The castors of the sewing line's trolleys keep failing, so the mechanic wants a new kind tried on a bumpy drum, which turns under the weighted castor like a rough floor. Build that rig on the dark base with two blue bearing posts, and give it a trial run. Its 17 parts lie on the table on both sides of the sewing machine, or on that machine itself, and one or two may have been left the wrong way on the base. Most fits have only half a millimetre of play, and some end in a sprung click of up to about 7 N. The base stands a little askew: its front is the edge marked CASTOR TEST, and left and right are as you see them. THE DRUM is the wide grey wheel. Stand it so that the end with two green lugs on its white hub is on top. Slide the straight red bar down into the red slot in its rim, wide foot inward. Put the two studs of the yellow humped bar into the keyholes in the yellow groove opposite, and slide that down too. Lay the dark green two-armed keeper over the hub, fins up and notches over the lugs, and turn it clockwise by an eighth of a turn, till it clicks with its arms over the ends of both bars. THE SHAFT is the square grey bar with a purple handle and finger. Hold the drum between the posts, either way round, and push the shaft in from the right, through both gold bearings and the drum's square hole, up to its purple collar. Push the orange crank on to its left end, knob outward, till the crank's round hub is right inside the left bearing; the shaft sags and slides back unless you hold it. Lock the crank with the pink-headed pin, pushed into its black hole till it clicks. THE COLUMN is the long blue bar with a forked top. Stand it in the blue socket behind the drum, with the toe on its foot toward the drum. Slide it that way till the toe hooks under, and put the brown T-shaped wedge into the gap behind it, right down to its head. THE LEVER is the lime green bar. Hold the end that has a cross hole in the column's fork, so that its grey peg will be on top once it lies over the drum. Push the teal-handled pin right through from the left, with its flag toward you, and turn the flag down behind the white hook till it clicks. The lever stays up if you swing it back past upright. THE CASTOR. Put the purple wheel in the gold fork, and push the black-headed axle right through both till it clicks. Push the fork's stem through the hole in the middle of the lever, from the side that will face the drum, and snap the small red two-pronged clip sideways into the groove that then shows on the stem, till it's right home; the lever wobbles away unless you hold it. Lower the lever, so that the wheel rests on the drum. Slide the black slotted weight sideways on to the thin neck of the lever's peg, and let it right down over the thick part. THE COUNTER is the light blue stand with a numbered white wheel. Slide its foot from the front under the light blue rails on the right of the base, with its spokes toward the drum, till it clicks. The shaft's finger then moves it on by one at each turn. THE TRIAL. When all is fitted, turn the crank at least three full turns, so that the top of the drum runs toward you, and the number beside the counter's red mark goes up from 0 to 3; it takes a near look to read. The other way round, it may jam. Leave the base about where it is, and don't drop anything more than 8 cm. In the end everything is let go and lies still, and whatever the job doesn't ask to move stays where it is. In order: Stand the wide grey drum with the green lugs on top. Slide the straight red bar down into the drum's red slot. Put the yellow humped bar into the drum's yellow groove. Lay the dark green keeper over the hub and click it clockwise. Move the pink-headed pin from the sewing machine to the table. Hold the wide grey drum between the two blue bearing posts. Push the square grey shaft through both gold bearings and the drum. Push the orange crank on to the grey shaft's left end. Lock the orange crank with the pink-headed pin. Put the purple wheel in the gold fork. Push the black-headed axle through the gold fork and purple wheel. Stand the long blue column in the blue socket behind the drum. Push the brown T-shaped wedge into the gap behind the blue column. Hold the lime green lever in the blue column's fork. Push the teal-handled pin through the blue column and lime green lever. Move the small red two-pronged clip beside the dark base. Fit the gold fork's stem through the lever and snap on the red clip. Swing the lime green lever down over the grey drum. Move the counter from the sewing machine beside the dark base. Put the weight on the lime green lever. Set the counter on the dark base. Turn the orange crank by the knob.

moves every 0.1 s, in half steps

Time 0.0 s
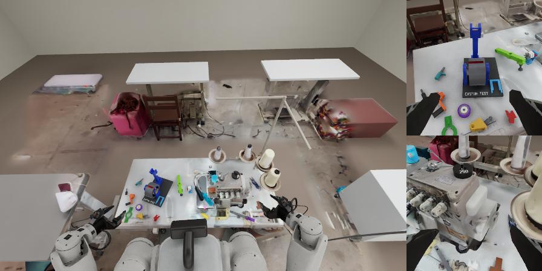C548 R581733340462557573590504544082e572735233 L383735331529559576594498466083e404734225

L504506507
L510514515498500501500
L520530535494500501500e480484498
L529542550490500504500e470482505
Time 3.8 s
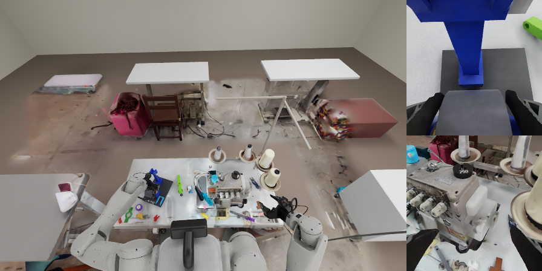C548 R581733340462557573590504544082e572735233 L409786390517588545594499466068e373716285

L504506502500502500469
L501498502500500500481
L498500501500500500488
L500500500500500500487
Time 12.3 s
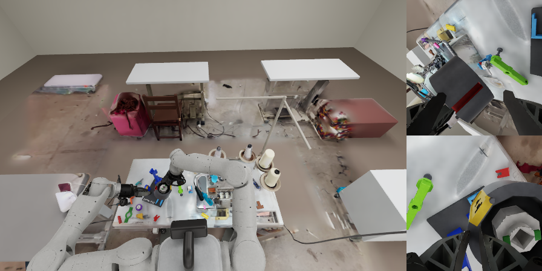C548 R444748366467594489427467440013e533661339 L418740356576561520438561550069e365683266

R526594439462542458490
R530600443472544459490
R537608446492546465490
R539610450510546468490
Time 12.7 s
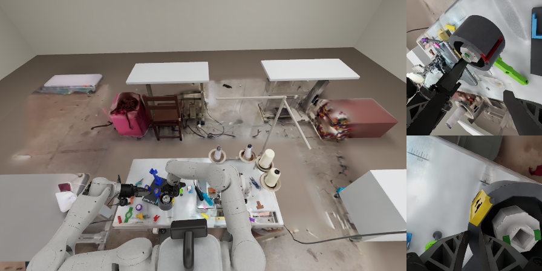C548 R448765357484597482407479470013e519661338 L418740356576561520438561550069e365683266

R544600446518540472490
R540592454523536476490e478518502
R529574468518524484490e486530508
R514560470508512490490
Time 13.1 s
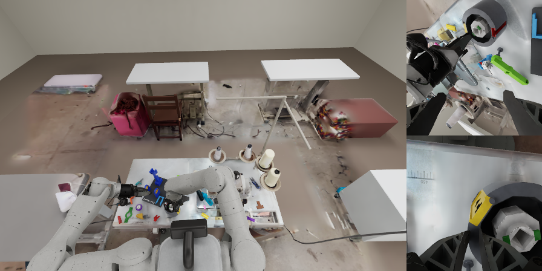C548 R456784349498600499400498494013e515664337 L418740355577561520438561550069e365683266

R505544485502504496490
R506536494
R502520503
R501510502
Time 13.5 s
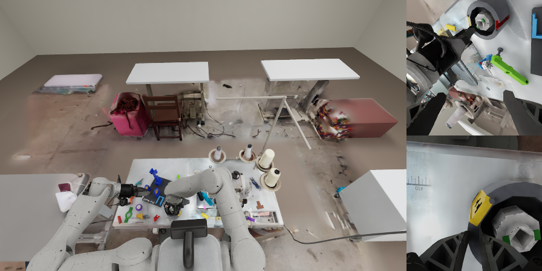C548 R457790347500600500400500496013e513668338 L418740355577561520438561550069e365683266

R498508501
R500510500
R500510500
R501508502
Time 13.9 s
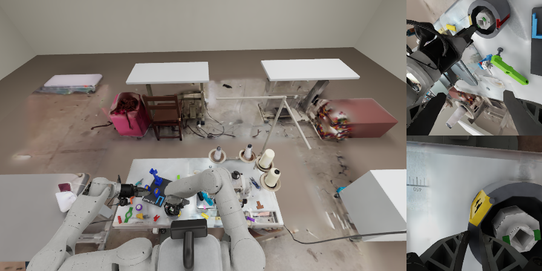C548 R456791347500600500400500496013e512669338 L418740355577561520438561550069e365683266

R499506503
R499504503
hold
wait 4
R501500502501500502514
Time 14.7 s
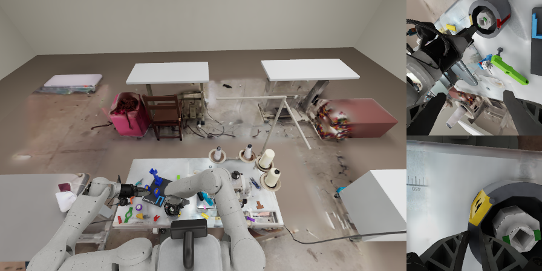C548 R456792347500600500400500496014e512670338 L418740355577561520438561550069e365683266

R501500502501500502514
R502500499500500500512
hold
hold
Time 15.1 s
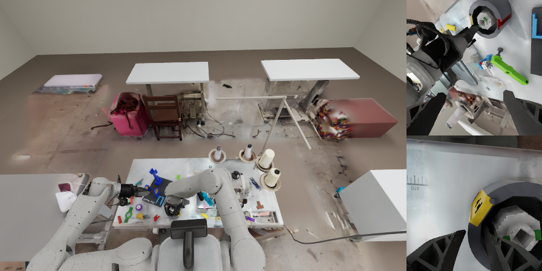C548 R456792347499600500400499496026e512670338 L418740355577561520438561550069e365683266

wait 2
R502492499 L491508496499496503495
R502484499 L481516493497490507495
R500468500 L459540481491478515493
R497456499 L441556471488470522495
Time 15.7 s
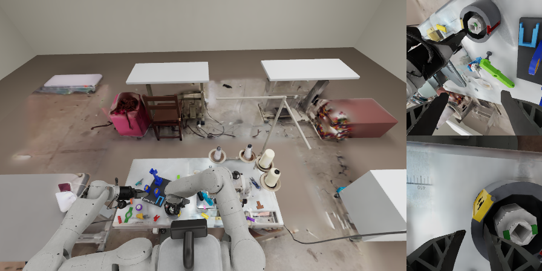C548 R457789347500600500400500496026e513667338 L415743355572565525432558544064e366680262

R496462500 L420574458483460529492
R497472499 L406586452481454533494
R498486497e512500504 L402590448479452534492e522436475
R496494498e510508505 L403590447479450534495e519444488
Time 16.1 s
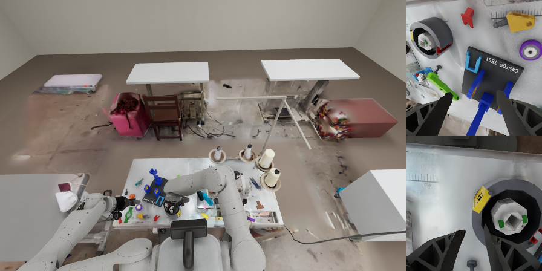C548 R457783348500600501400500496026e515664337 L397759348545582536411544512054e369669254

R495500496 L403594440476452536493
L406592441476452534495
L408588447480452532492
L409590446480452532494
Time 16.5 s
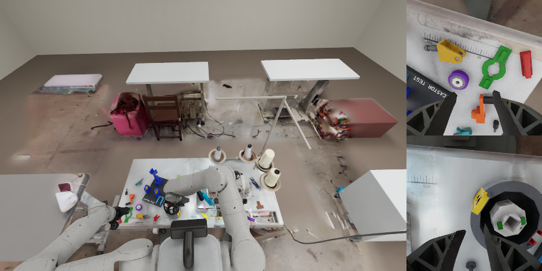C548 R457783347499600500400499496026e516664338 L373779337505595532406515469044e370665255

L425580452482458528492
L437568459484464524495
L457548473489476516492e491522527
L476534480492486510494e494514520
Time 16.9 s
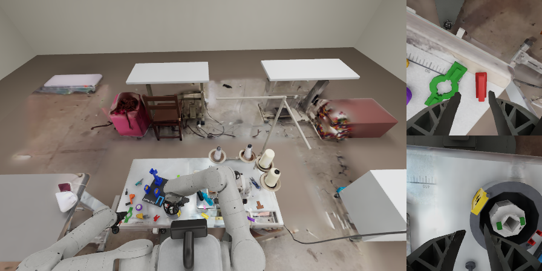C548 R456783347499600500400499496026e516665338 L362790330484596522415498448035e368670260

L487518487495494503500
L497508495
hold
hold
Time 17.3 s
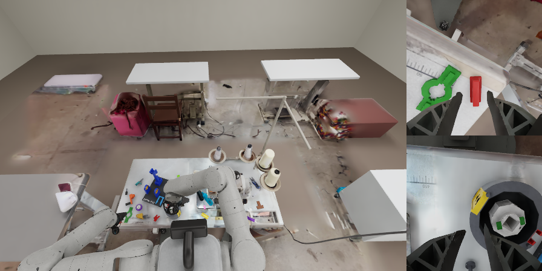C548 R456783347499600500400499496026e516665338 L361791329484597520415497447033e367671260

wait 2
L500502496506500506500
L500502496513502509500
L504506483527504514495
L500508481540504522495
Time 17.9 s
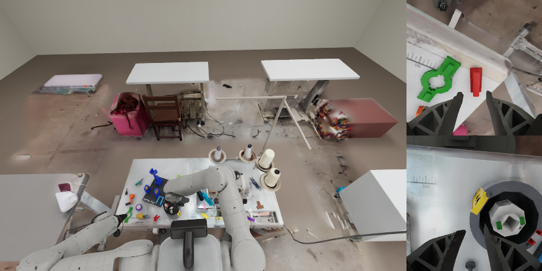C548 R456783347499600500400499496026e516665338 L360791331477591534415498447032e368669260

L507514465540504522495
L510516468542504521500
L511516472527504514500
L511518476514502508500
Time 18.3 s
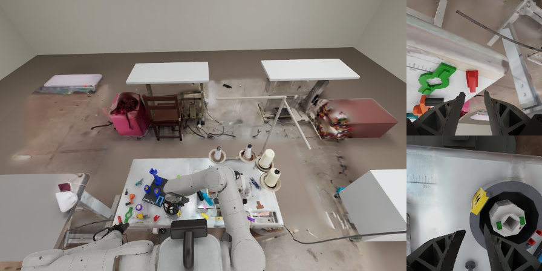C548 R456783347499600500400499496026e516665338 L360792326465572559414500449027e367671261

L504506491508500505500
L504506491
hold
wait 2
L495510508
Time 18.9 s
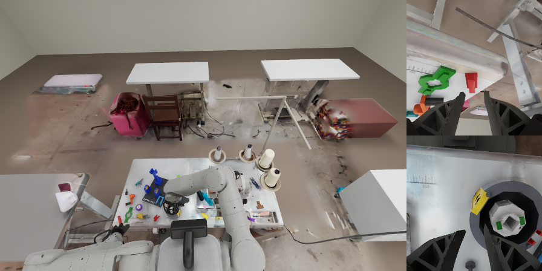C548 R456783347499600500400499496026e516665338 L361793325464571561414500449027e367672262

L491518515
L485528526
L484532531
L486528530
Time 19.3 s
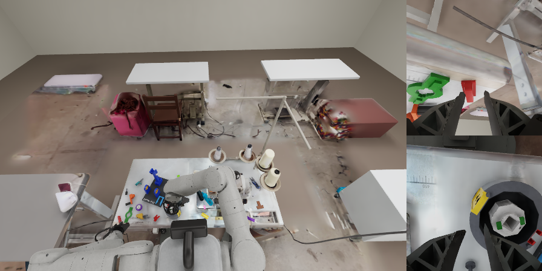C548 R456783347499600500400499496026e516665338 L358799329464571560414499449027e366678263

L491522527
L496512517500502500473
L500504507500502500473
L500498504502500499486
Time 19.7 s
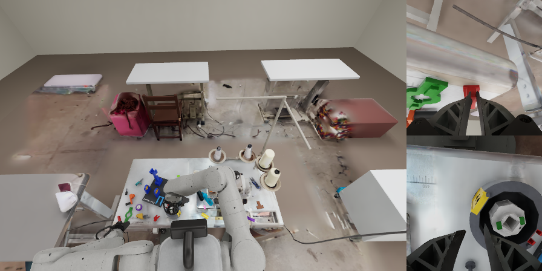C548 R456783347499600500400499496026e516665338 L357801332464571560414499449010e365681264

L500498504502500499491
L499500503500500500491
L498500504500500500491
L499498503
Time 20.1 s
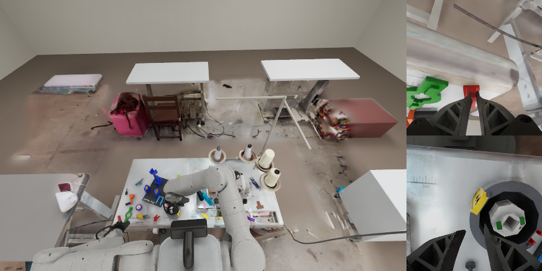C548 R456783347499600500400499496026e516665338 L357801332464571560414500449010e365681264

hold
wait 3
L500488500
L500478500
L509458499497500495491
